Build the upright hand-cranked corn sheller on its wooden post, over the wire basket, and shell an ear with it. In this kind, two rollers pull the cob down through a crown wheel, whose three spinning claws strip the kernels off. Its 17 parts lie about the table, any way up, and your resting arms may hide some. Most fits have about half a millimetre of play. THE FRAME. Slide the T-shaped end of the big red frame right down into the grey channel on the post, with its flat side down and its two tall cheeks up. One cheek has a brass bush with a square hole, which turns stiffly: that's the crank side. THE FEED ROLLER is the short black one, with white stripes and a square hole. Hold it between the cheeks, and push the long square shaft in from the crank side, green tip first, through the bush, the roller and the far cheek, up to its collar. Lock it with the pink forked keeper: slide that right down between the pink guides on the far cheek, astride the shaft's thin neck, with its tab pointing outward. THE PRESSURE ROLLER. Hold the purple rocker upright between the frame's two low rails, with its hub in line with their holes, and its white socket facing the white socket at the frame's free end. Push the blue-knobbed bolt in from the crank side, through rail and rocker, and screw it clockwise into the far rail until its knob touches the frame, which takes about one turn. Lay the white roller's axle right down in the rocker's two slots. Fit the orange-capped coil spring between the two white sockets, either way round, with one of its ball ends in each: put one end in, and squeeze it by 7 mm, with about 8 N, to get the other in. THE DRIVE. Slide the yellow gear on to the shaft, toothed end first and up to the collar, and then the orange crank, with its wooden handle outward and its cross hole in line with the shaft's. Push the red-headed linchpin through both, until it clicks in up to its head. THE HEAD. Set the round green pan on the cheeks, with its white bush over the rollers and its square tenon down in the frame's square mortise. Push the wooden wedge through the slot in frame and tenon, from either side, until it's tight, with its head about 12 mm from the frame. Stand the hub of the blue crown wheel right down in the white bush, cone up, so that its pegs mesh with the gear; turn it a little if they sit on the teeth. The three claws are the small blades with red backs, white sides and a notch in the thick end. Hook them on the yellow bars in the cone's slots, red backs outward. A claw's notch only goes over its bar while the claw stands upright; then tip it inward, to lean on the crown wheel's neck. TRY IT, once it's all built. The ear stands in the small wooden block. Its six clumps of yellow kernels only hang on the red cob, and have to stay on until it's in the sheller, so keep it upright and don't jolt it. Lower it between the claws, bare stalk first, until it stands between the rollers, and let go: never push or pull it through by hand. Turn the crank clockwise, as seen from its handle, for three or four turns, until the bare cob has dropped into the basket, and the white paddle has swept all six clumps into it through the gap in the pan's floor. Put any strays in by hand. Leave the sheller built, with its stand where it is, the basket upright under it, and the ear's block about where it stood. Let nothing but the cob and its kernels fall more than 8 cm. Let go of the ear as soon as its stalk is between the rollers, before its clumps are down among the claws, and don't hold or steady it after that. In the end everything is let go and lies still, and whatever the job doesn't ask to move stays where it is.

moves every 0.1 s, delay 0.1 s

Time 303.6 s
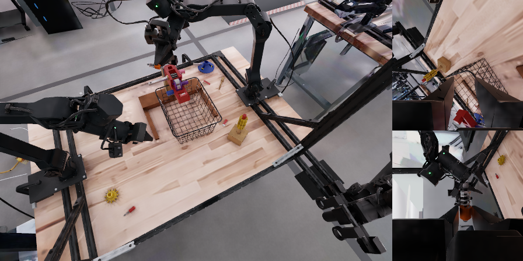C560 R470601370470525408506597524014 L462636324566574511427560532025

L497502497498501502500
L499501498
hold
hold
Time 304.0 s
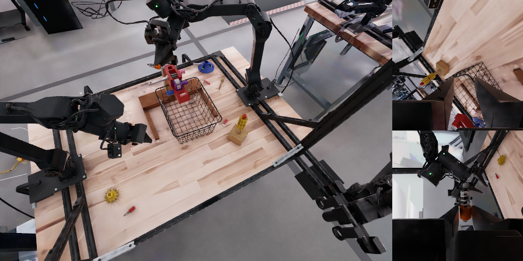C560 R470601370470525408506597524014 L461636323564576508426559531025

hold
R499504500501503492490
R498508499503506485490
R499511499504507482490
R501511499504507482490
R503511499505507483490
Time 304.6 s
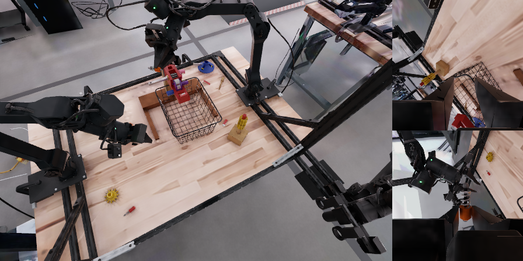C560 R469604369469535412526593528014 L461636323564576508426559531025

R504512500505507482490
R504514501505507483490
R505515501505507484490
R504510501504505490490
